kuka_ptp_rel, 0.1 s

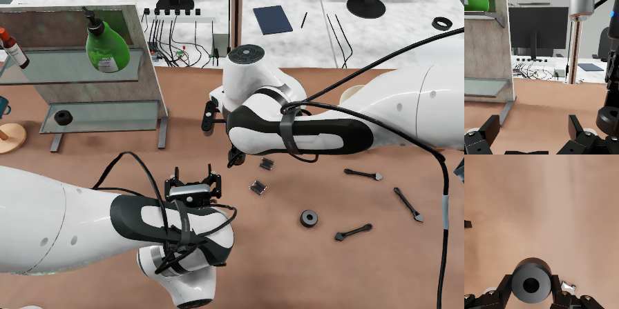R joints 33 32 18 -92 -8 123 -33, 461 -9 167, -2 3 -100, 100 -8 -2, 51. L joints -61 20 -9 -134 98 104 -155, 405 112 188, 97 11 -20, 12 -99 3, 85. Camera 14 2 887, 53 0 -85, 2 -100 1

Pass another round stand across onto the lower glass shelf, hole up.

R: PTP_REL {A1 0.56, A2 0.43, A3 0.00, A4 1.06, A5 0.00, A6 -0.66, A7 0.06}
R: GRIP(11.0)
L: PTP_REL {A1 -0.37, A2 0.32, A3 -0.24, A4 0.64, A5 0.40, A6 0.22, A7 0.37}
L: GRIP(84.2)
